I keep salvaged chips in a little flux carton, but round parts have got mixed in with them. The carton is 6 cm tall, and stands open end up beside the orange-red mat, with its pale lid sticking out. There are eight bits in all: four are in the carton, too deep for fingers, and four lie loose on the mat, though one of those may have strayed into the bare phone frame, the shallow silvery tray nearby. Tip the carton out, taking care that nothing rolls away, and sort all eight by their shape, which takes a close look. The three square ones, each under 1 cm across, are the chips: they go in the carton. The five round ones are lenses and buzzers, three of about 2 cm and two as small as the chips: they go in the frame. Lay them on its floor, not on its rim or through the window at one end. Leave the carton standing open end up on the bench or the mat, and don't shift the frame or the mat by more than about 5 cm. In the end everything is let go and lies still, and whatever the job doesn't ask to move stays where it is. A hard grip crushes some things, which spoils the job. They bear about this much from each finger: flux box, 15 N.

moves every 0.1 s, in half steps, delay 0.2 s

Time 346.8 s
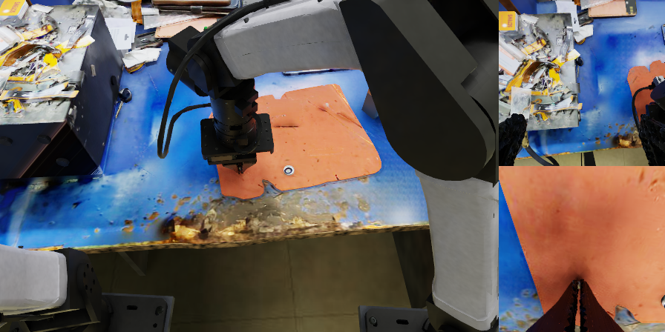C559 R490634331500600501599500510005 L435558342503587549600499496094

R568408531500486500500
R578428525499486498500
R580438524500484500500
R578444525500478500500
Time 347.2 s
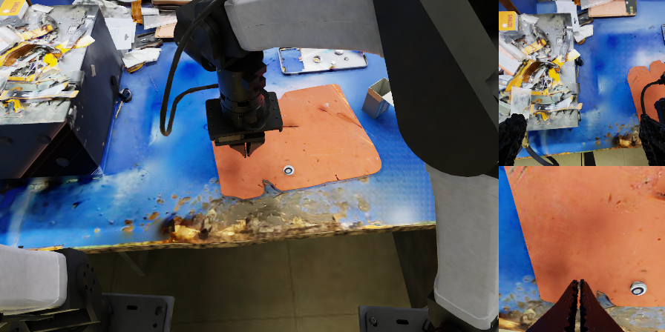C559 R497625336500600500599500515005 L435558342503587549600499496094

R586442530500476500500
R568448519500480500500
R568446519501480502500
R568442524504476503500
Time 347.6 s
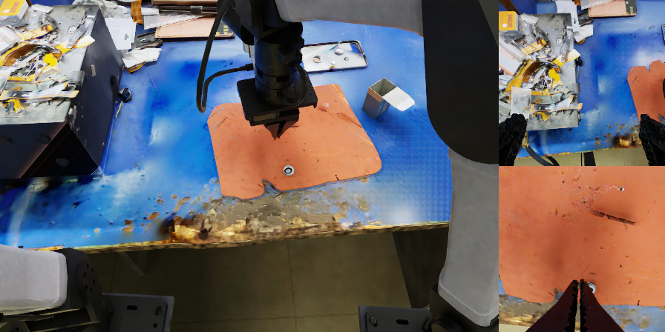C559 R508623341501600498597499523005 L435558342503587549600499496094

R579438531504476503500
R566440527506482503500
R563438527506480503500
R563436527505476502500
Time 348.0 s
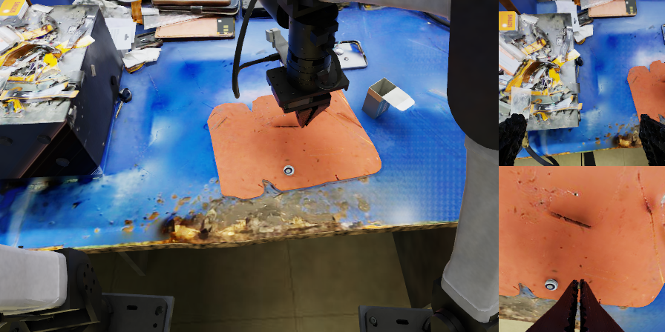C559 R519621346501600497595500531005 L435558342503587549600499496094

R574434534505474502500
R566440527505482502500
R567446522503480501500
R569450521500478500500
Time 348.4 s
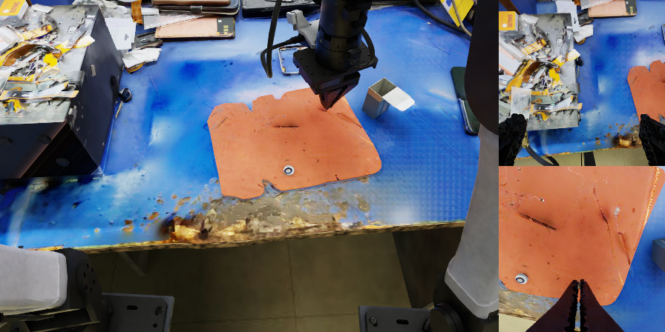C559 R528616352500600500592500540005 L435558342503587549600499496094

R578448529500476500500
R566458523500482500500
R563470515496480497500
R559478511494478497500
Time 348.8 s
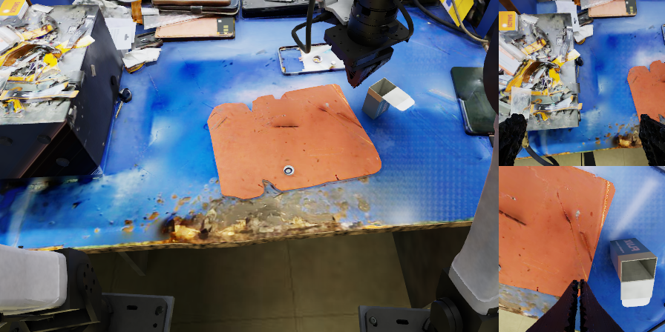C559 R539610359499600503588499548005 L435558342503587549600499496094

R559476515495480498500
R561474514495484498500
R550476507495486498500
R531480498495490498500
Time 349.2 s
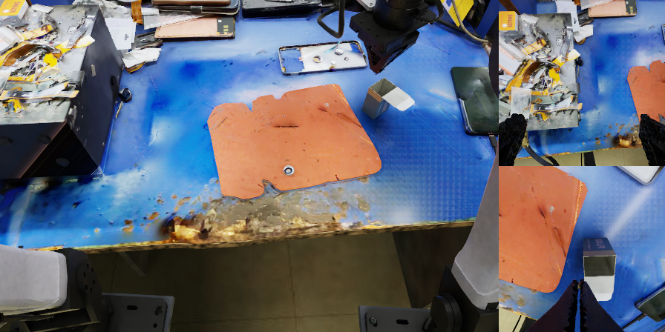C559 R547609362499600502583499555005 L435558342503587549600499496094

R518494492495494498500
R512502489495496498500
R510508490
R512514489
